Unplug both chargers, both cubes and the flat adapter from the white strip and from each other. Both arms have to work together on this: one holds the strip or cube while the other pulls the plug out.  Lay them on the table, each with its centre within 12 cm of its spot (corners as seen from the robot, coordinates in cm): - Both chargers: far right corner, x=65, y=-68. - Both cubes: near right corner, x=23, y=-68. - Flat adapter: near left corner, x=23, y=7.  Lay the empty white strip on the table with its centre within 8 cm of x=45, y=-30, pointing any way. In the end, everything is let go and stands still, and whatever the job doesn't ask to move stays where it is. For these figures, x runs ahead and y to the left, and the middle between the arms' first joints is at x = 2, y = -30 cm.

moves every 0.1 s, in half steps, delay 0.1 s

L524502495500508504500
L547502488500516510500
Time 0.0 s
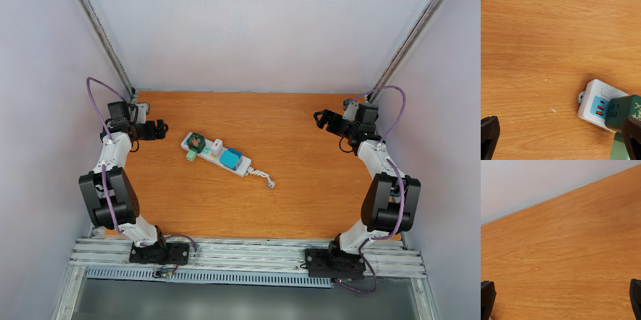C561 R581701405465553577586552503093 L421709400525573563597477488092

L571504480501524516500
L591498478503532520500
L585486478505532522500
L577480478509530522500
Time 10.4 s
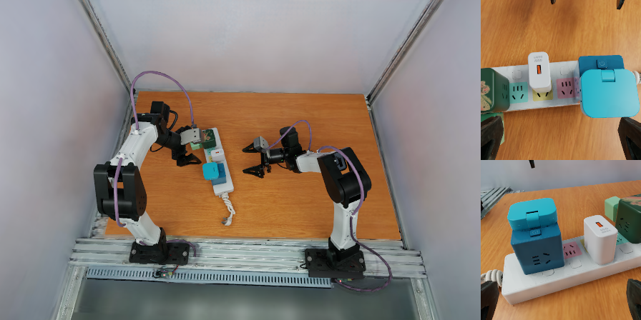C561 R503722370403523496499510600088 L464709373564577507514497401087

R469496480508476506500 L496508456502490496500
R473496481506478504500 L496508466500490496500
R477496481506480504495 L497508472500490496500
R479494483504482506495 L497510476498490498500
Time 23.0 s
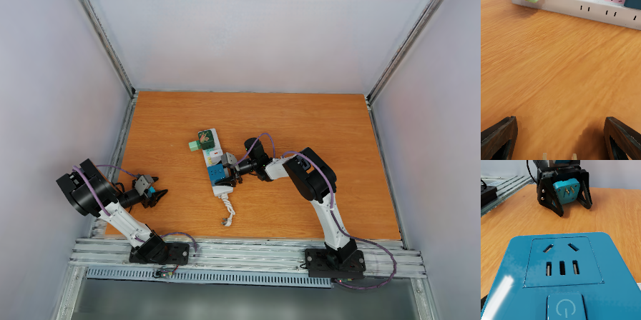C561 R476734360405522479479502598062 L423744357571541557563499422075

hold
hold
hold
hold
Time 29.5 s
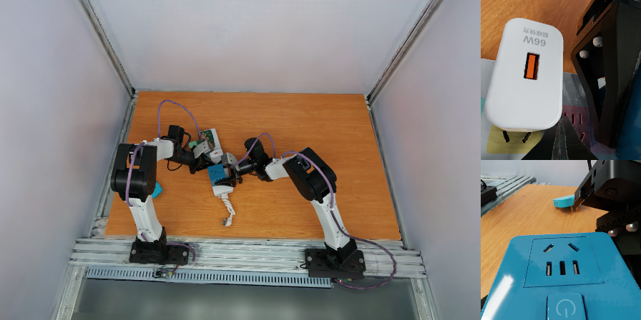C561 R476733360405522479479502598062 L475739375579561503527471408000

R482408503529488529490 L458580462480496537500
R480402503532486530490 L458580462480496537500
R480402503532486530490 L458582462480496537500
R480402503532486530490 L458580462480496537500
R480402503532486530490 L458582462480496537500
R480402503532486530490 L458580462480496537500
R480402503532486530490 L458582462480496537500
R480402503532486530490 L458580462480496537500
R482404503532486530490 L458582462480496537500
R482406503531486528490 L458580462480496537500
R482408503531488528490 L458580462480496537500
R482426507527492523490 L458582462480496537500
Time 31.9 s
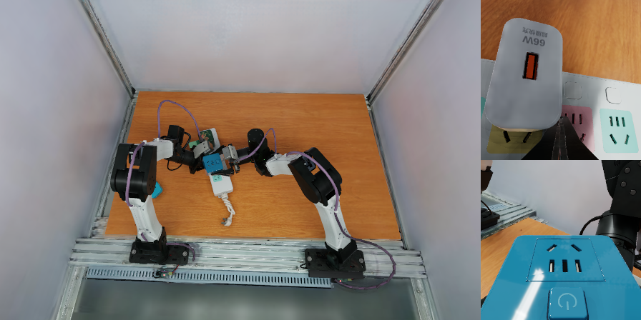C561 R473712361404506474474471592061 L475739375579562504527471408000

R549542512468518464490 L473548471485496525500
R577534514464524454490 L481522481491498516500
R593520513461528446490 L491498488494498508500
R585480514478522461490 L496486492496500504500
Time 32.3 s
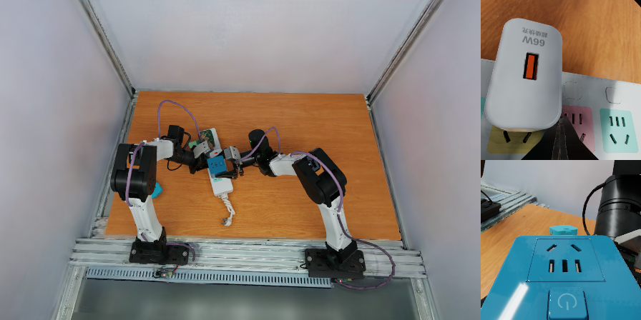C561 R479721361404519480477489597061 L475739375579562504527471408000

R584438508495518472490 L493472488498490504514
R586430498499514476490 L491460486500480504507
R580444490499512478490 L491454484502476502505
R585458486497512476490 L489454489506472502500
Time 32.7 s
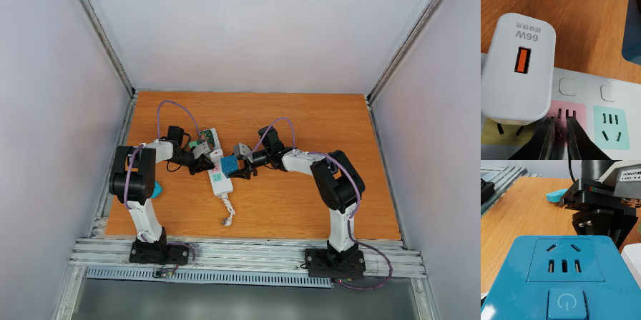C561 R492721362408536488488502599061 L474737373577564506531470410007

R589466480495514474490 L492458496508470502500
R585466476497512476490 L492466496506470502505
R589464476497512476490 L494470498506470502510
R589464476499512478490 L496472502506468502509
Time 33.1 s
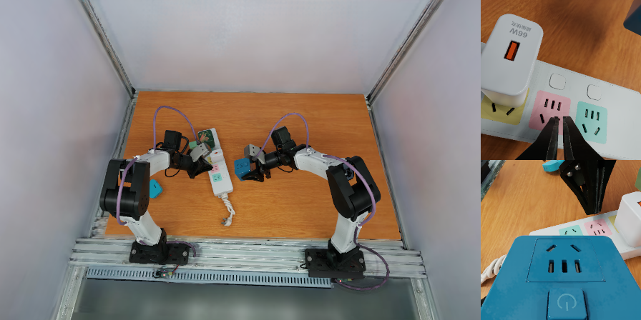C561 R504722360414551493497510599061 L473734370574566516544472414006

R585466474499512478490 L496476502506468502500
R589470472497514478490 L498478504508466504507
R589470472497514476490 L500478508508466504507
R585470474497514478490 L500480508508466504505
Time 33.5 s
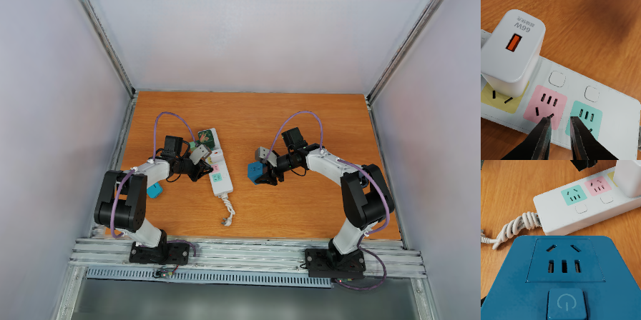C561 R517723356423563496507515599061 L473733368568568526556474421017

R587472474497514476490 L498480510510466504508
R587476472495514476490 L498482510510464504508
R583476472495512476490 L497482512510464504505
R587478470495514476490 L499480514510464504508
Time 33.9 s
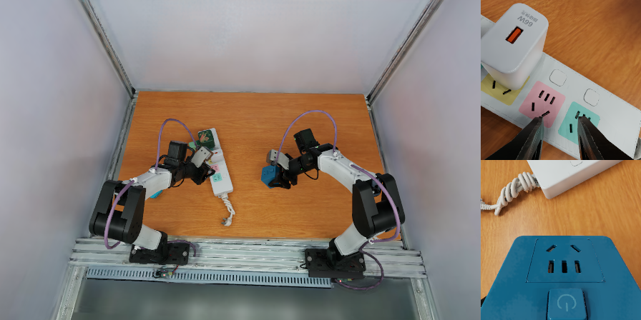C561 R531723353433574499518518597061 L474733366561570536567477430026

R589480468495514474490 L497480514510462504508
R585480468495514476490 L497482514510464504505
R587480468495514476490 L497482512512462503508
R587482468495514474490 L497484514512460503508
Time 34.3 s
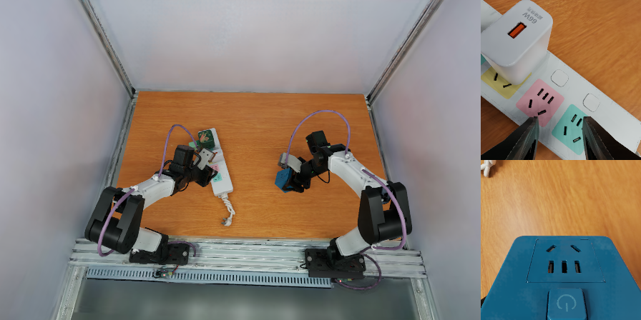C561 R544725349445584500529520594061 L475733366553572544577480440035

R585482468495514476490 L497484512512462501505
R587484468495514474490 L497482514512462501508
R589484468495514472490 L495480516512460501508
R583486468495514474490 L495480516512462501505
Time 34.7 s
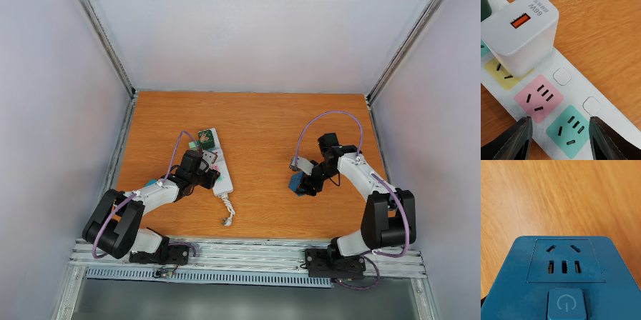C561 R557726346458591500540519590061 L476734365543574552586484451045

R584486466493514472490 L495480514512460501508
R588488466493516472490 L493480514512458503508
R585486468493514472490 L495480514512460501506
R586488466493516472490 L495482514512460503509
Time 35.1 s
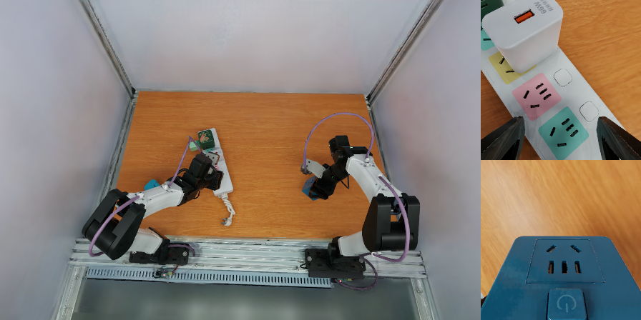C561 R570727342472596497551517585061 L478734364533574559592488464055

R588488464493514470490 L493484514510458504508
R584488464495514472490 L493486514510460504505
R586488464493514470490 L495482516510460504508
R588488466493514470490 L495478518510458504508
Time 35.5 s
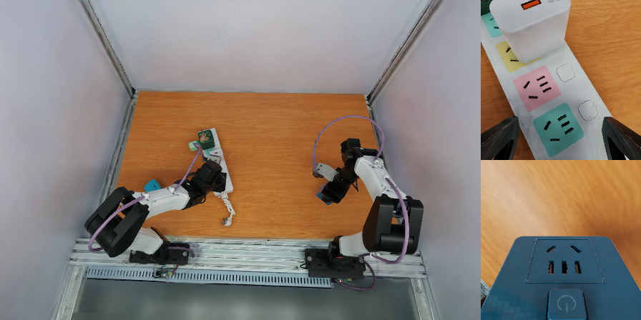C561 R583729338487599493560513579061 L478735362522574564597491477064

R585488468493514470490 L497478518510460504506
R588494466493514470490 L497480516510458506509
R588500464491514470490 L493482514510458506508
R586502466491514470490 L493482512510460506505
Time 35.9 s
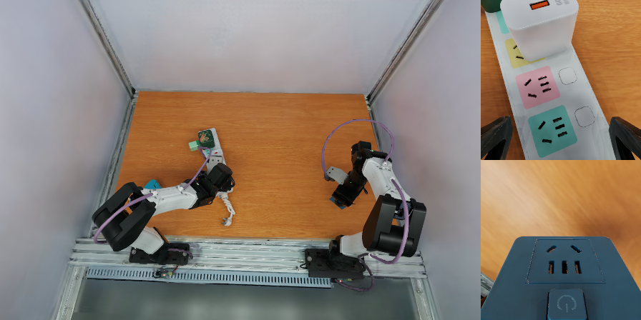C561 R596730334500599489568508573061 L480735362510573567599494492076

R577516476495510474490 L491482510510460506508
R565528485497506480490 L491482510508462506508
R554534491499504486490 L491482510508464508506
R546528498504502490490 L488482509508468506500
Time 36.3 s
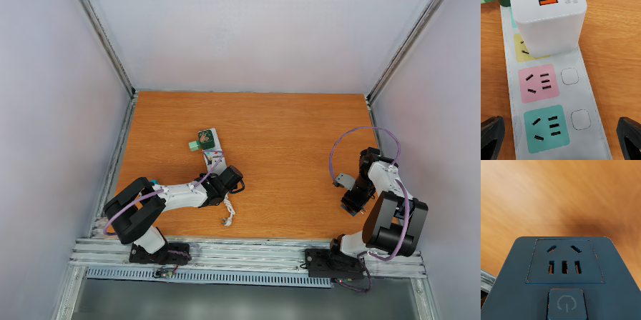C561 R606734329510598482573505568061 L481735362498572569600497506085

R534512506508500492490 L484482509508476506500
R526510509508498494490 L484484507508478506506
R520508509508498496490 L488482509508480506506
R518512507506500498490 L494482510508482506500
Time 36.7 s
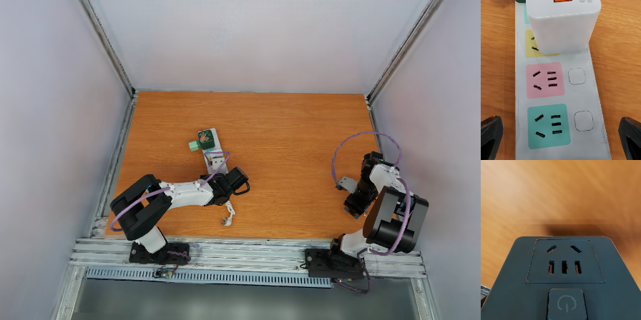C561 R610739328513598482574503567061 L481735362490572569599498516089

R516510505 L494480510508484506500
R516508505 L490480508508484506500
R516508505 L490480508508486506500
R516508505 L492482508508486506500
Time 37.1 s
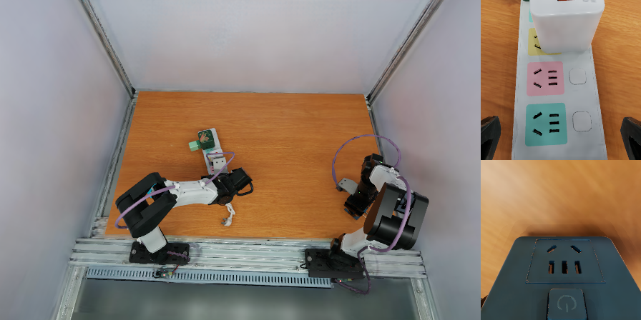C561 R611742328513598482574503567061 L481735362486572568598499521091

R514506503 L492482508508488506500
R512506501 L493480510508490506500
R512506501 L493480510508492506500
R512506501 L493478512506494506500
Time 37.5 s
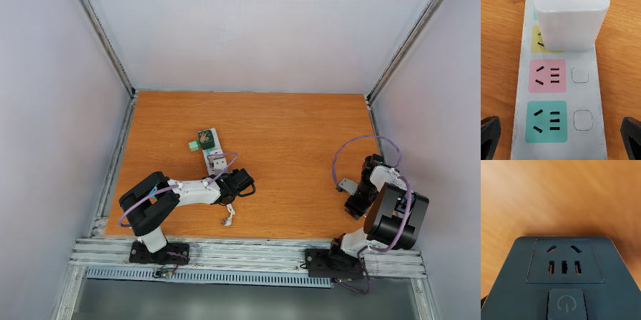C561 R611742328513598482573503568061 L481736361483571568597499525091

R512506501 L493480512506494506500
R510506502 L494482510506496504500
R510506502 L492490506504498504500
R510506502 L494496502
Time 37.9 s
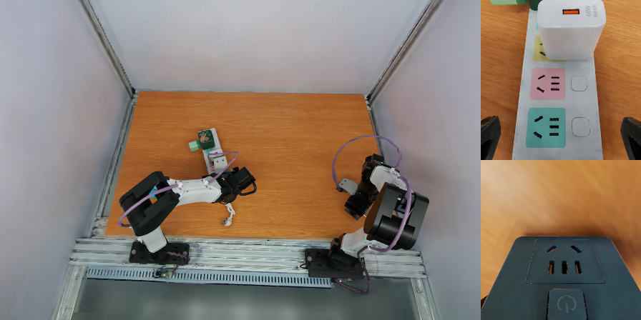C561 R612742328513598483573503568061 L481733362481569569596500526091

R510506502 L496498502
R510506502
R510506502
R510506502
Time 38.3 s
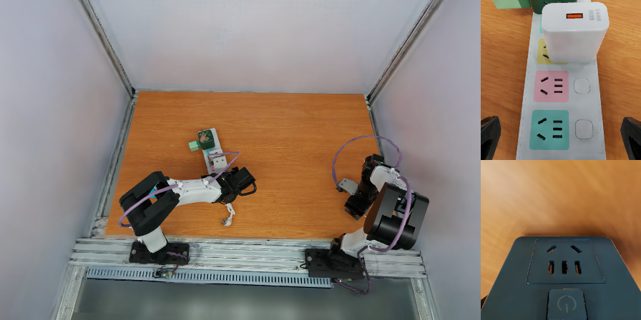C561 R612742328513598483573503568061 L480733363480569570596501527091

R504502498502502502505 L494518500498500500500
R496500496500502504500 L488534503498498502500
R496500494 L488536501
R496500494500502506522 L486548499
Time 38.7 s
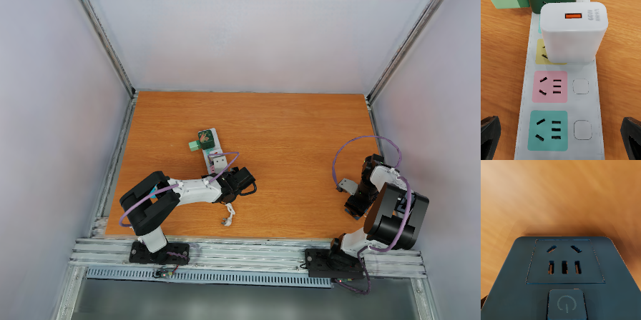C561 R612742328513598483573503568061 L480734363480569570596501527091

R496500496500502504522 L488548497
R498500498502502504516 L492546498
R500494502 L492540498
R500494504504502504500 L492534498
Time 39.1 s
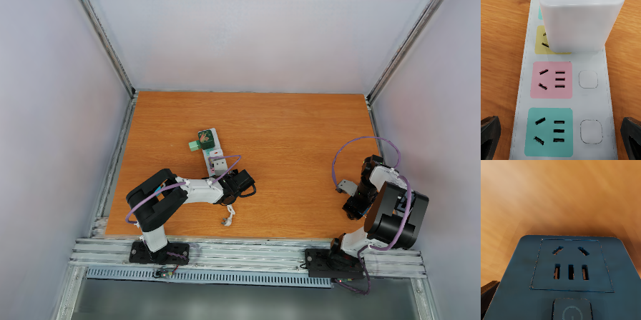C561 R611743327512597481573504568082 L480739363479569569596502528091

R500492504 L494530498
R500492504 L496532500500502498500
R498492506 L496532500
R498492506 L496530500
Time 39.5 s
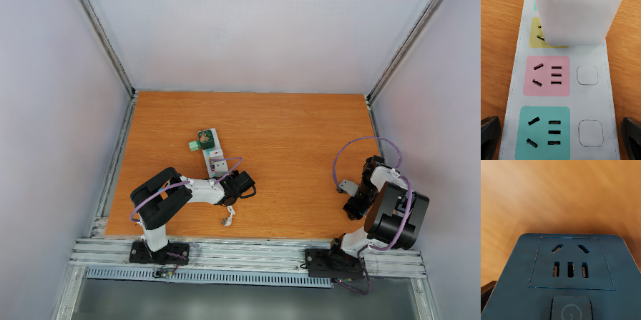C561 R612743327511598481573504568082 L480742363479569570596501527091

R500492504 L496524498
R500492504 L494520498
R502494504 L492516496
R502496502 L492516494
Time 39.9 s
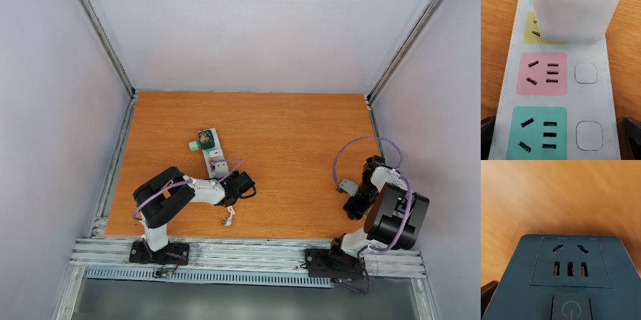C561 R611743327511598483573504568082 L481743364480568570596500527091

L490516494
R502498502 L490516494
L490516494
L494512496
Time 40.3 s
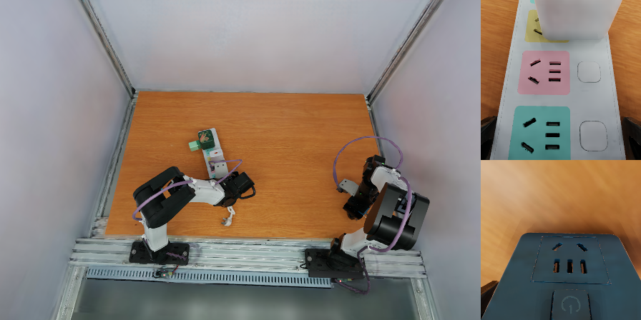C561 R611742327511598483573504568082 L480744364480568570596501527091

L500506498
hold
hold
hold
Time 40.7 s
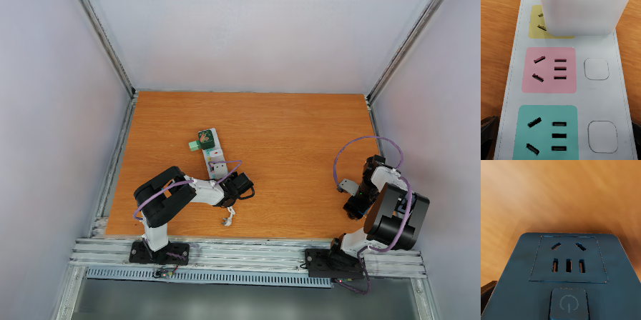C561 R611742327511598483573504568082 L479745363479568570596501527091

hold
L502502498500500498470
L502500498500500498470
L500500498500500498480
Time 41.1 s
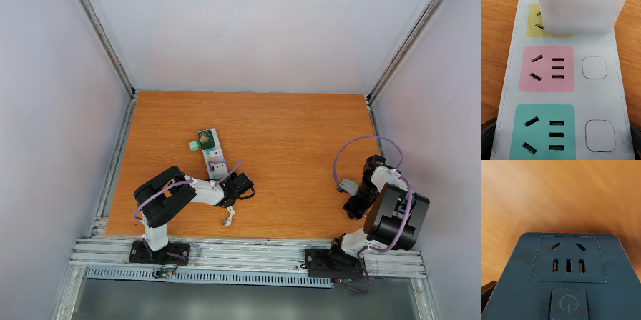C561 R611742327511598483573504568082 L480745363480569570596501527079

L498500498500500500484
L500500498500500500484
L500500498500500500484
R498480504 L502478506504506500490
R496460506 L507458516506512498490
R485424515504502500500 L511434525510522498490
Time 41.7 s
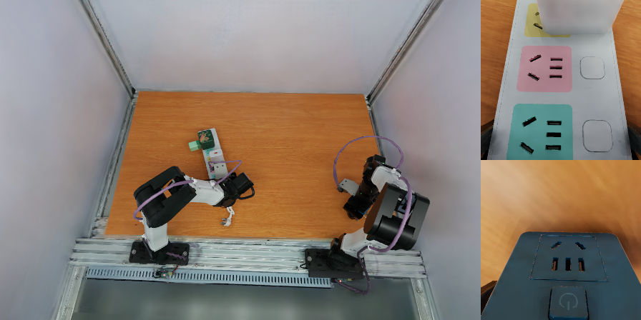C561 R612741328511598483573504568082 L480745363480569570597501526078

R473398517508504502500 L520410539514530495490
R445410521516510505500 L532410548516542493490
R421436520525516511500 L547414558522550491490
R428474506517516511500 L547422556525540489490
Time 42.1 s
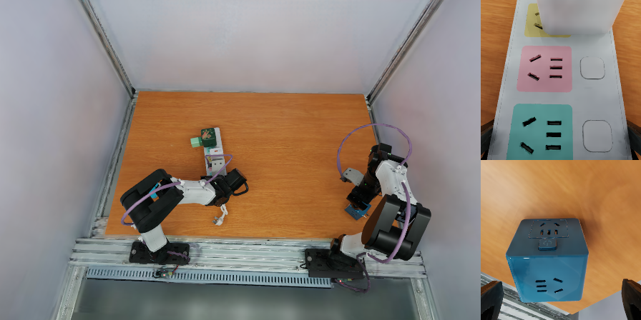C561 R610727333513599492574496568082 L478742364489572568599504513078

R424490512521522513495 L551424562527542487490
R423502518525524515495 L557424563527546485490
R409504524533526516494 L561422567527554483490
R405502533539528516500 L563420569529560481490
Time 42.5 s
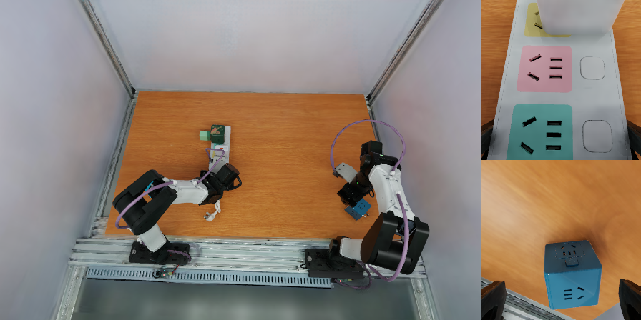C561 R599723335508600502578492562077 L479742367501573568600504493078

R408500545545530516500 L567420567529564481490
R408500551545532516500 L571418565529568481490
R410502552547534518495 L575416562529570481490
R413498554547534518495 L577416560529572481490
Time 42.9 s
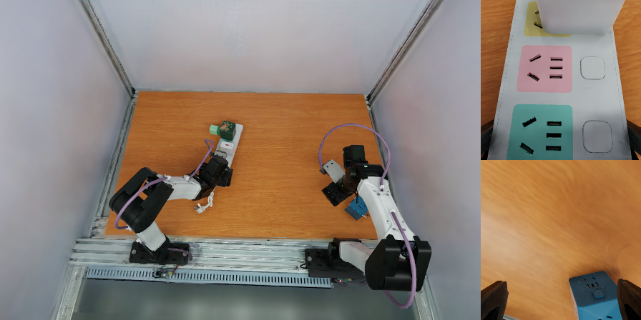C561 R585721339504598521583485554074 L480742372519574564595502470078

R417496558549536516494 L577418560531572480490
R421492562551538516500 L579416564531572480490
R423492564553538515500 L581416568531574480490
R425488564555540515500 L583416566531576480490
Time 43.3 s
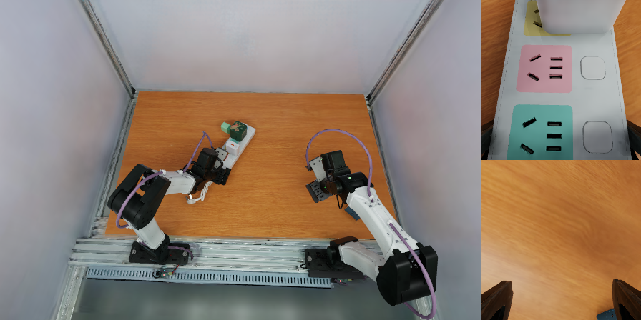C561 R570721344500592539588482543068 L482742375536575556584500446078

R425484566557540515495 L583416562529578479490
R425480568557540515495 L579416558529578479490
R427482570557542517494 L577416556527578477490
R429484568557542517500 L575418552527578477490
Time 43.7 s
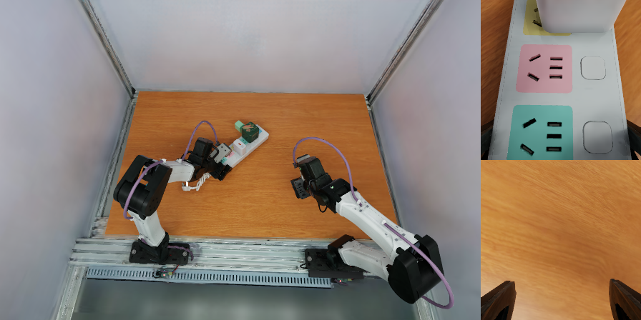C561 R557719350500582558593478530064 L485743380550575543566498425078

R427482566559540517500 L572420548525578475490
R427476564561540519500 L572420545523578475490
R427474562561540519495 L570422541521578473490
R427468562563540521495 L566422537519580471490
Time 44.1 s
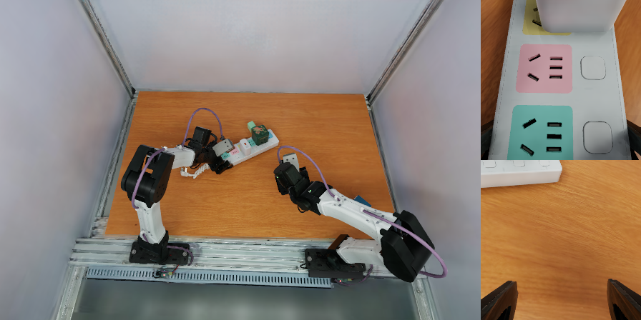C561 R545720357506569572596477515061 L489743385560575527543497410078

R421464564565538523495 L564424531517580469490
R415454566567536527500 L559426527515578469490
R411456564567536529500 L557430519511576469490
R413462558567534529500 L555434511506576468490
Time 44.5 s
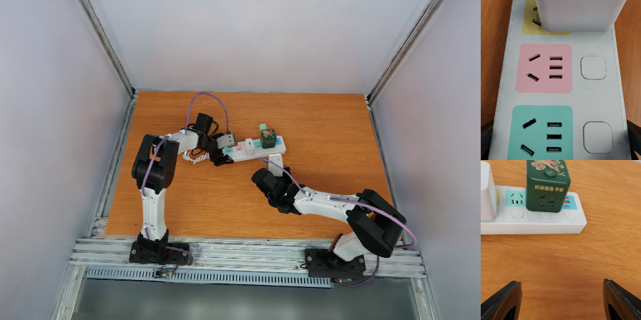C561 R533721364513552584597477499055 L492744392566575508515498401078

R438464543555528525500 L548432500504560468490
R448472535549526524500 L540446490501550470490
R455474528545524524500 L533454482499538472490
R451480526543522522500 L534460490497534474490
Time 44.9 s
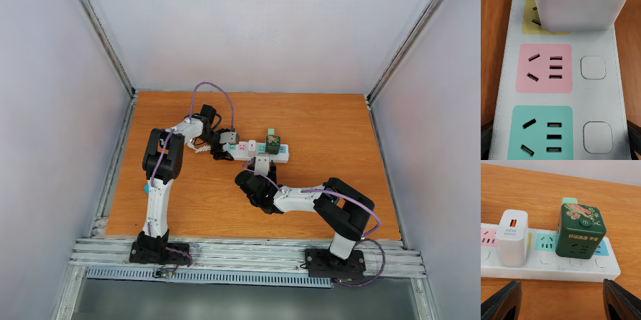C561 R523721370519536591598483487055 L495745394566575492490499401078

R455492518537518518500 L532466494497528474490
R473486511529516517500 L528462493497522476490
R476482509527514515500 L523472487495516478490
R480482507523512513500 L521478487493514480490
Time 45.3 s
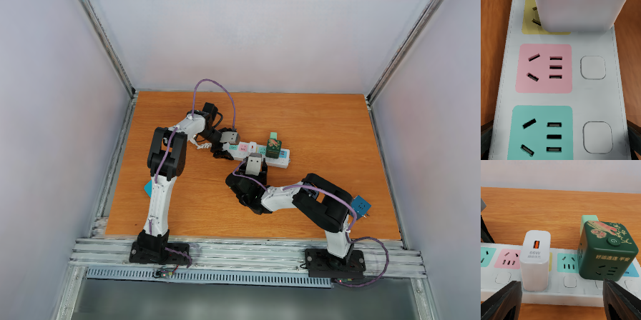C561 R517723374522526594597490480055 L496745395566574486479499402078

R480488503521510511500 L522484491495512482490
R482496501518510507500 L522490493495510482490
R484494501518508507500 L520496491493510484490
R482494501518508507500 L518502493493510486490
